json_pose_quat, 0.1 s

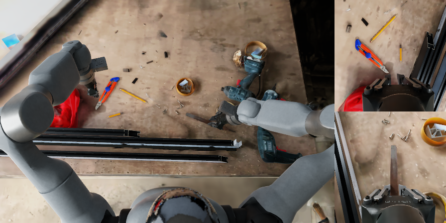R 419 -192 29, 16 37 -92, 91 -42 0, 20. L 510 301 190, 0 0 -100, -97 -26 0, 17. Camera 54 29 1257, 33 -2 -94, -4 -100 1
{"right": {"position": [0.419, -0.192, 0.029], "rotation": [0.113, -0.824, -0.528, -0.172], "gripper": 0.020}, "left": {"position": [0.510, 0.301, 0.190], "rotation": [0.002, 0.792, -0.610, -0.001], "gripper": 0.017}}

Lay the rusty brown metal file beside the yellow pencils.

{"right": {"position": [0.421, -0.182, 0.064], "rotation": [0.114, -0.823, -0.528, -0.175], "gripper": 0.000}, "left": {"position": [0.510, 0.301, 0.191]}}
